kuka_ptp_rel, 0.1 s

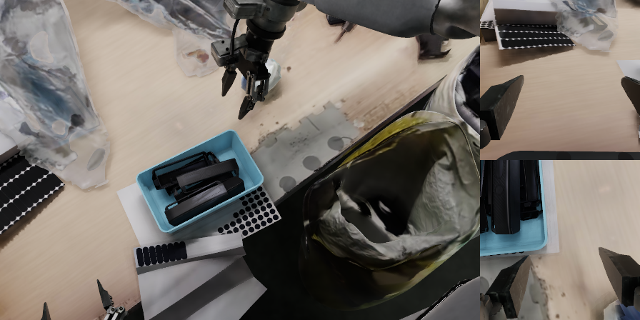R joints 26 43 -73 63 38 -16 -72, 555 -224 99, -8 44 -89, 98 -11 -15, 67. L joints 100 -72 -30 -128 -11 12 1, 410 203 108, 94 -17 -30, -18 -98 -1, 88. Camera 133 59 961, 33 -24 -91, -58 -81 0

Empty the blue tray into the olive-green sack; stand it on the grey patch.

R: PTP_REL {A1 0.15, A2 0.22, A3 -0.12, A4 0.35, A5 -0.03, A6 -1.07, A7 0.07}
R: GRIP(68.3)
